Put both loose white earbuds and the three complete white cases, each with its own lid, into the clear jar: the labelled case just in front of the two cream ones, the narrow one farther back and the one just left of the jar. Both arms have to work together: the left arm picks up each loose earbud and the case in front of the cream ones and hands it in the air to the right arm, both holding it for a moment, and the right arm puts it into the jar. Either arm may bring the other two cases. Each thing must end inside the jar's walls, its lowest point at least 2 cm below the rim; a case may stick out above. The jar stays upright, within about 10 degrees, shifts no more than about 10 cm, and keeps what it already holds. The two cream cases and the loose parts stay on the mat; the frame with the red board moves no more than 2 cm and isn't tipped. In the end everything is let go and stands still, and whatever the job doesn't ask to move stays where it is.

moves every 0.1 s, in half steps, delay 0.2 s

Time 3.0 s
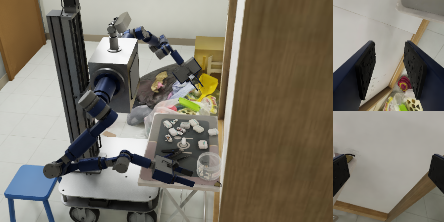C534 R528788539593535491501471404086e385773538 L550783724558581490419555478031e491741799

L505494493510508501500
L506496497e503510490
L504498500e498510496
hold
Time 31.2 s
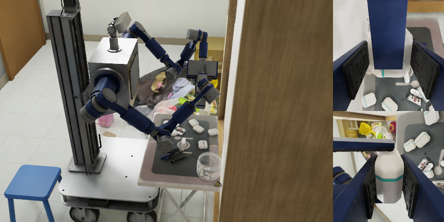C534 R542746641507567574493574433020e496749566 L541745640493574433401500511047e515745718

hold
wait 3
L501516506504502500500e498502500
L498558520516504494500e490520503
L492608541527506489500e477544508
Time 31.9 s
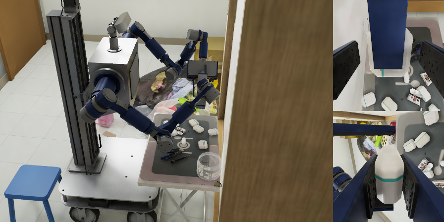C534 R542746641507567574493574433020e496749566 L541745640493574433401500511066e515744718

L482646562537512486500e463564512
L468664580545518485500e449574513
L453666591549522485500e439578514
L437654595547524487500e429578517
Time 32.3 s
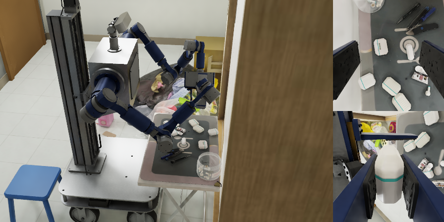C534 R542746641507567574493574433020e496749566 L539771650496588452402506519066e508755720

L427632594543526492500e425572518
L424606584538528494500e427562515
L429580570530524497500e435550513
L443552552522518498500e449534509
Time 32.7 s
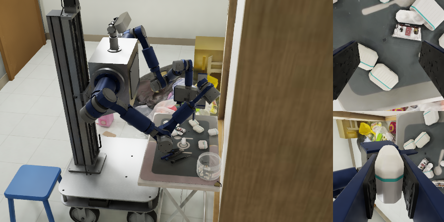C534 R542746641507567574493574433020e496749566 L526801670499599485409505541066e494771724

L465528530514510499500e470520505
L487512509504504502500e488506501
hold
hold
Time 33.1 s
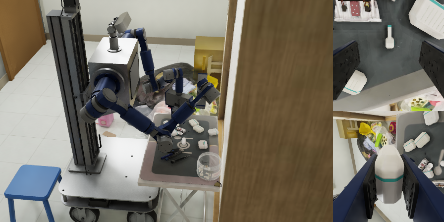C534 R542746641507567574493574433020e496749566 L516811680500600500414500551066e485778726

hold
hold
R515530466492508501490e496510482
R544604383477524506490e482536442
R559676289457538512490e462558401
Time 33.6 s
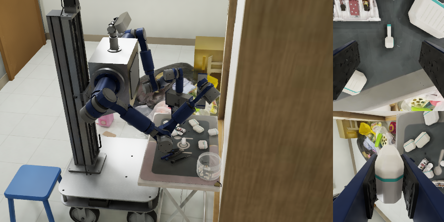C534 R543747640508568573492574433020e495750564 L516811680499600499414500551066e484778726

R539700233445542516490e446560383
R506670240449538515490e443548389
R488604322465524512490e456528426
R491538431486508505490e483510472
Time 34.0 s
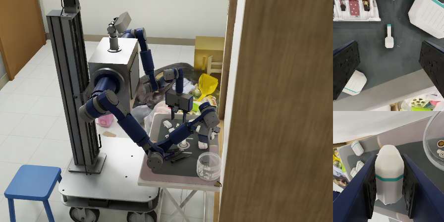C534 R552777602517586549470551420020e489758548 L516811680499600499414500552066e484778726

R499506490
R500500500
hold
hold
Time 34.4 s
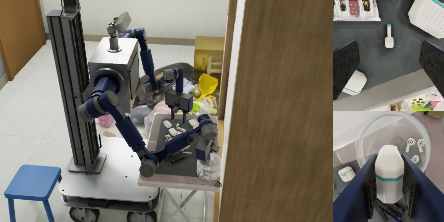C534 R549791579516593533459537417020e483762539 L516811680499600499414500552066e484778726

R505522510e493508507
R517572528e480524522
R520610540e471536533
R509592533e475528529
R501540514e487512511
R498508502
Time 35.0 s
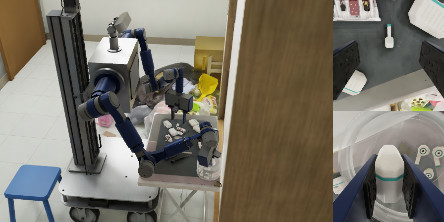C534 R553806584516593533459537417020e480766543 L516811680499600499414500552066e484778726

hold
hold
hold
L500504502510498495460
L500508502517498490460
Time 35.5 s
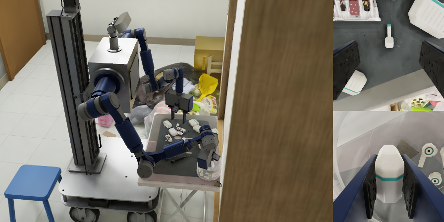C534 R552810586516593533459537417020e478768544 L516811680499600499414500552066e484778726

L500512502523500486484
L502514502526500483500
L500510500517500490500e481502470
L500508500513500493500e473506469
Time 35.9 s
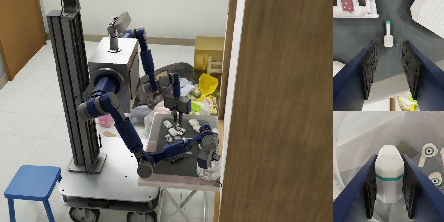C534 R552810586516593533459537417020e478768544 L516813681506599511414500551027e485777723

L498510500517498490500
L500508500517498490500
L502506500513500493500
L500506500513500493500e471504475
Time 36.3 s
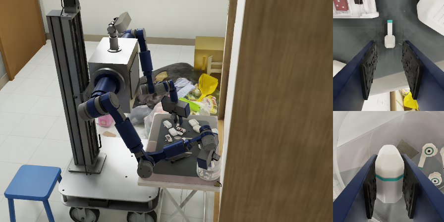C534 R552810586516593533459537417020e478768544 L516815681514596524414500550027e482777718

L500508502515498490500e463506470
L498506500509498493500
hold
hold
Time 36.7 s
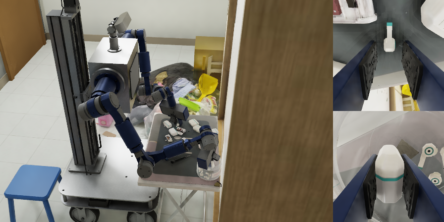C534 R552810586516593533459537417020e478768544 L516817681520591536413500550027e477777712

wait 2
L498500498
L495502494
L497502494
Le476504486
